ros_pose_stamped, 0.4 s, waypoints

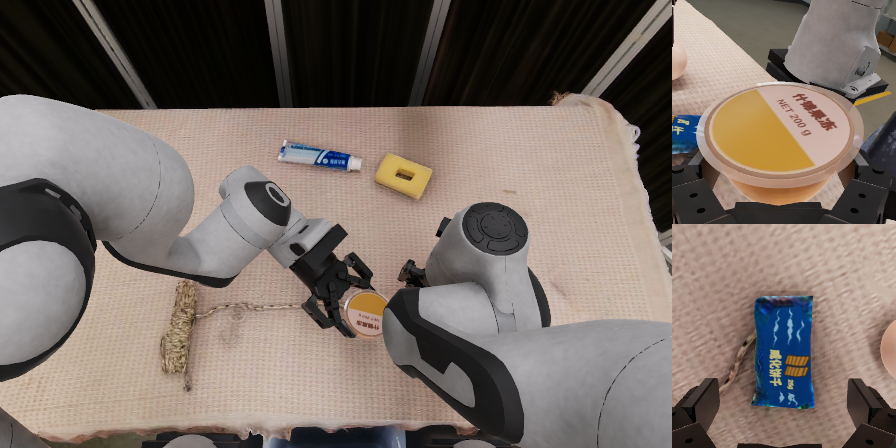R 311 -182 88, -2 -1 -100, -42 -91 2, 81. L 274 -52 89, -64 -68 -35, -77 58 26, 71. Camera 157 -12 828, 37 1 -93, 1 -100 -1
right_pose: {position: {x: 0.3107, y: -0.1815, z: 0.0876}, orientation: {x: 0.976, y: -0.216, z: -0.010, w: 0.008}}
right_gripper: {position: 0.0807}
left_pose: {position: {x: 0.2744, y: -0.0524, z: 0.0887}, orientation: {x: 0.431, y: -0.701, z: 0.148, w: 0.549}}
left_gripper: {position: 0.0710}

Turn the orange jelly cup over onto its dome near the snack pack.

right_pose: {position: {x: 0.3098, y: -0.1813, z: 0.0861}, orientation: {x: 0.976, y: -0.215, z: -0.013, w: 0.009}}
right_gripper: {position: 0.0810}
left_pose: {position: {x: 0.2547, y: -0.0574, z: 0.0472}, orientation: {x: 0.318, y: -0.765, z: 0.218, w: 0.516}}
left_gripper: {position: 0.0311}
